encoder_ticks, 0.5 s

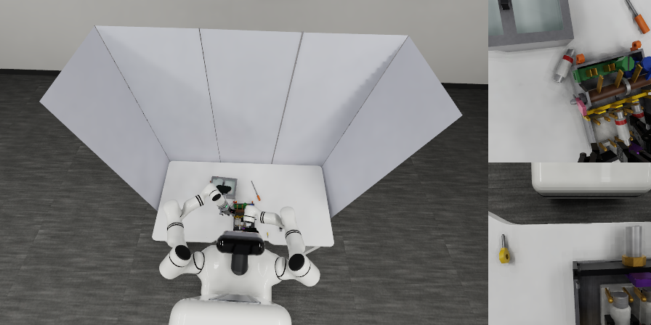R joints 66 114 -155 -64 52 62 260, 310 -29 50, 18 2 -98, -5 100 1, 20. L joints -57 -94 131 74 -73 -73 -41, 322 80 134, -4 -23 -97, -16 -96 24, 26. Camera -82 -11 1504, 50 2 -87, 6 -100 1
2797,3351,281,1315,2645,2759,5006,20,1397,977,3541,2894,1217,1212,1584,26

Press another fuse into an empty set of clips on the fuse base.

2793,3358,277,1328,2643,2751,5001,9,1397,977,3541,2894,1217,1212,1584,25
